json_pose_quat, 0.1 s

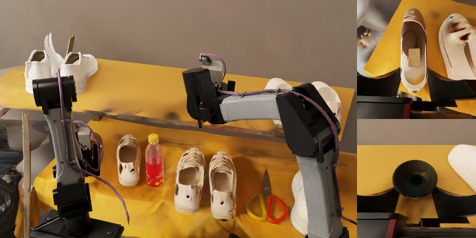R 398 38 282, 98 -4 -18, -4 -100 1, 86. L 274 437 32, 84 25 -48, 28 -96 0, 67. Camera -592 -130 827, 82 23 -52, 27 -96 0
{"right": {"position": [0.398, 0.038, 0.282], "rotation": [0.017, 0.769, -0.011, 0.639], "gripper": 0.086}, "left": {"position": [0.274, 0.437, 0.032], "rotation": [0.072, -0.852, -0.123, -0.504], "gripper": 0.067}}

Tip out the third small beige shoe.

{"right": {"position": [0.386, 0.038, 0.286], "rotation": [0.015, 0.768, -0.012, 0.640], "gripper": 0.087}, "left": {"position": [0.274, 0.438, 0.032], "gripper": 0.026}}
